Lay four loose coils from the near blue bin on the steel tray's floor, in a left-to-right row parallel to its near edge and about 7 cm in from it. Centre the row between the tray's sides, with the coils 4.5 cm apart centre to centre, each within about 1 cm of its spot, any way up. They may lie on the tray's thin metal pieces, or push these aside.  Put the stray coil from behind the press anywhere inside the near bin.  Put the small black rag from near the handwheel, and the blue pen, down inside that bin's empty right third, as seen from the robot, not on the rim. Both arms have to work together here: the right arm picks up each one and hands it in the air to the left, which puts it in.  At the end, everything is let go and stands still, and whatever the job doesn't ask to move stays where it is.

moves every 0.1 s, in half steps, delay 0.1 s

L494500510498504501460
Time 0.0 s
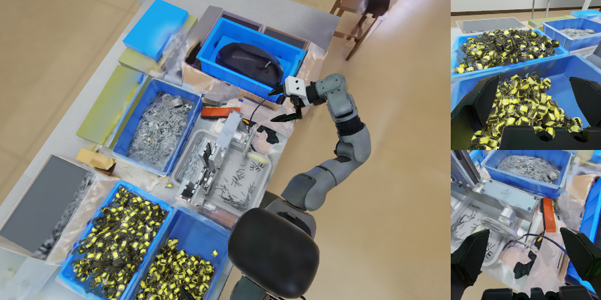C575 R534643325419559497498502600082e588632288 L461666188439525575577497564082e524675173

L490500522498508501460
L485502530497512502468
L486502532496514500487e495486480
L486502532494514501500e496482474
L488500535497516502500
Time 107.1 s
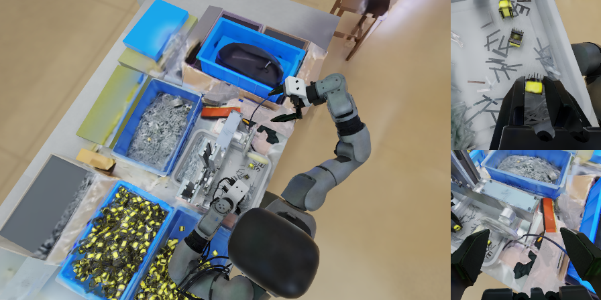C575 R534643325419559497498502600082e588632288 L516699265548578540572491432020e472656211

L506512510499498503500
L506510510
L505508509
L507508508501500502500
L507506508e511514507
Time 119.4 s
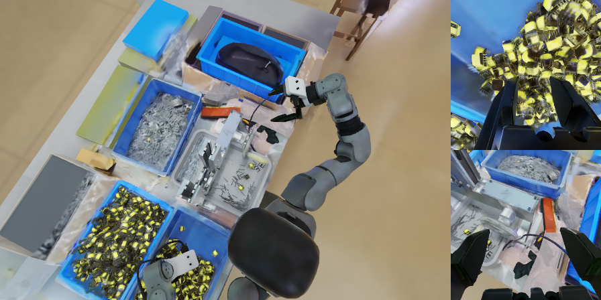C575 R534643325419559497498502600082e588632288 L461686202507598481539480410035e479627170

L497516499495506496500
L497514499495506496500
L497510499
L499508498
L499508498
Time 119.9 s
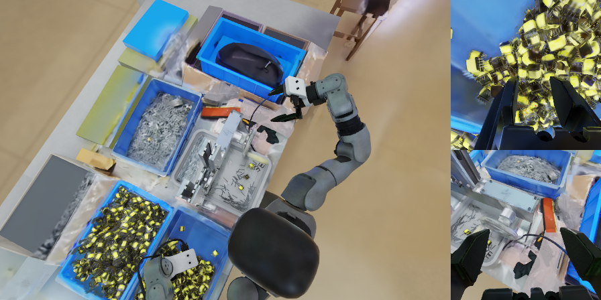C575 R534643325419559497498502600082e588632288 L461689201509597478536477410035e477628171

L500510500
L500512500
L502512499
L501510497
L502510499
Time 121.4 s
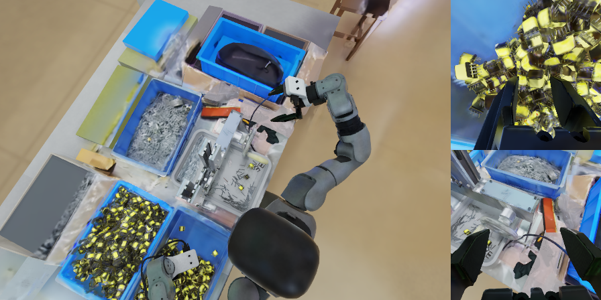C575 R534643325419559497498502600082e588632288 L461694200508597478535477409035e476628172

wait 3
L501500502500500500494
L500500500500500500494
L500500500500500500487
L499500498500500500487
L501500497499498498487
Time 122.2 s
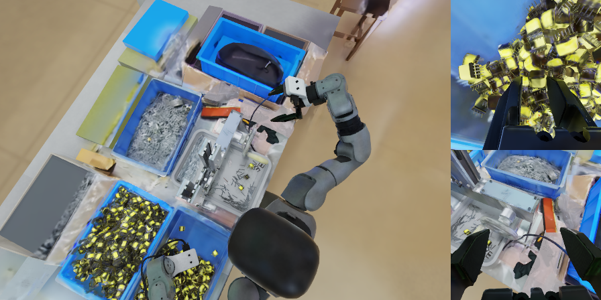C575 R534643325419559497498502600082e588632288 L461694201508598480535478409027e476628172

L501500497499498498494
L501500497499500498494
L500488500500500500488
L499478505500500500488
L499468510501500502490
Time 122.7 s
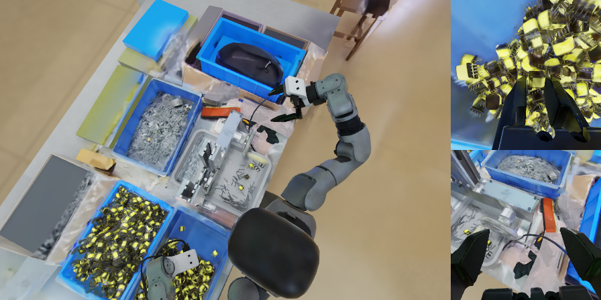C575 R534643325419559497498502600082e588632288 L461692200509597478536476410018e477628172

L498474513503502501494
L499472510503502501494
L500470507503500501494
L499466505503500501504
L501478506
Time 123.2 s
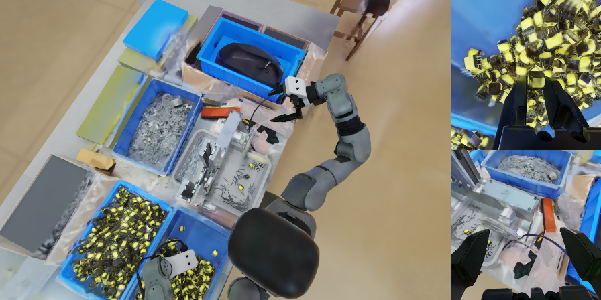C575 R534643325419559497498502600082e588632288 L461687201509597478536476410018e477626171

L500488507
L500496507
L497496507
L497496507
L497496507
L499498505
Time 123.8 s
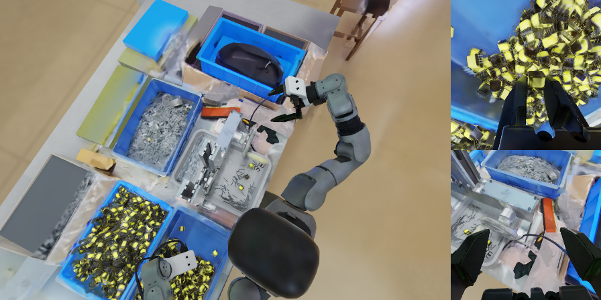C575 R534643325419559497498502600082e588632288 L461685201509597478536476410018e478626171

hold
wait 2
L504498511503502501500
L512496521505504501500
L516494527507506500500
L517494529506506499500
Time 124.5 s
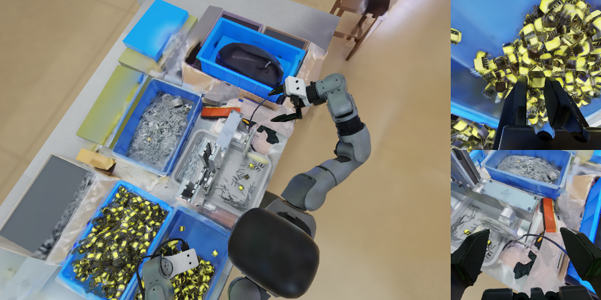C575 R534643325419559497498502600082e588632288 L462684204508598480534479408018e477626172

L518494531506506499500
L520494530508504498500
L519494528508504498500
L517496525506504499500
L517496525506504499500
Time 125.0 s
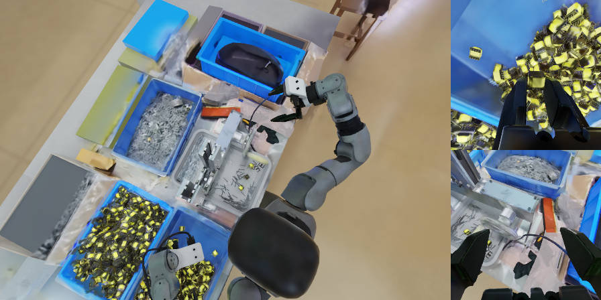C575 R534643325419559497498502600082e588632288 L466683210509599485529483406018e476625173

L517494525506504499500
L519494528506506499500
L521494527507506500500
L521494527507506500500
L520492525506506499500e495486515
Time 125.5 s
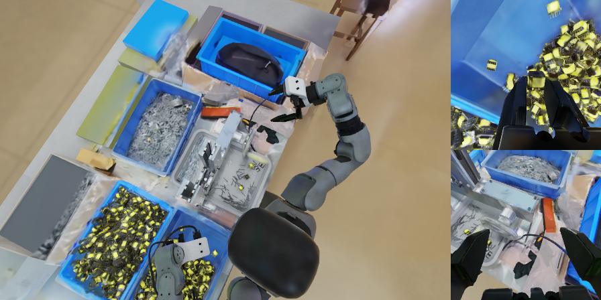C575 R534643325419559497498502600082e588632288 L470682216509599490525488404018e475625175

L521492527506506499500e492486519
L522498517
L525504515501504495500
L521498520503504498500
L522496524506506499500
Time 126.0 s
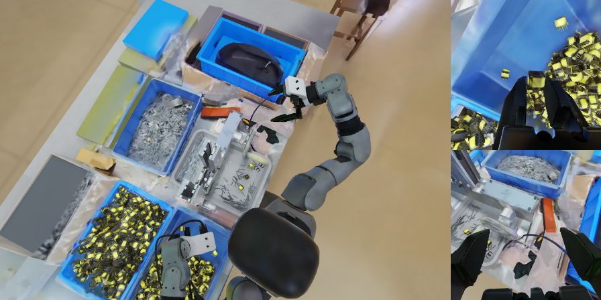C575 R534643325419559497498502600082e588632288 L475680222509599494521492403018e473623179

L520494525507506500500
L522494524506506499500
L522494524506506499500
L523494526506506499500
L518494522505504501500
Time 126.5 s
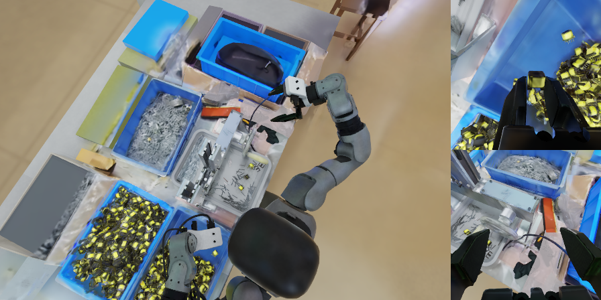C575 R534643325419559497498502600082e588632288 L480679227510600498516497401018e471622183

L518496522505504501500
L521498523504506500500
L522500524504506500500
L522500524504506500500
L522500524505506501500
